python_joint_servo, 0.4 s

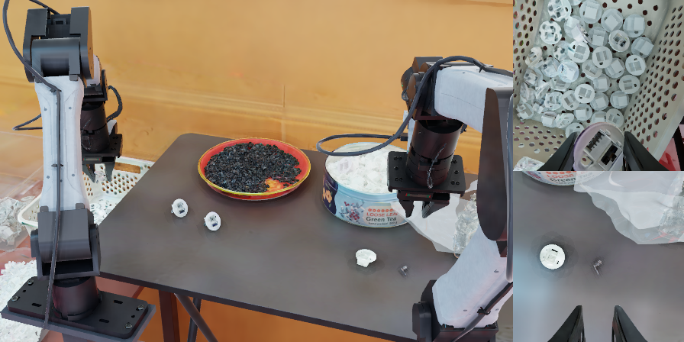R joints 19 64 50 -56 3 8, 228 -191 134, 33 6 -94, 17 -98 0, 21. L joints 26 132 89 -37 -1 5, 415 462 -33, 17 9 -98, 36 -93 -3, 31. Camera -563 -185 648, 82 25 -51, 29 -96 0
right.servo_j([0.331, 1.122, 0.868, -0.981, 0.049, 0.144])
right.gripper.move(0.021)
left.servo_j([0.452, 2.296, 1.554, -0.638, -0.009, 0.088])
left.gripper.move(0.031)

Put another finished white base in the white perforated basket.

right.gripper.move(0.022)
left.servo_j([0.482, 2.450, 1.555, -0.461, 0.030, 0.131])
left.gripper.move(0.004)
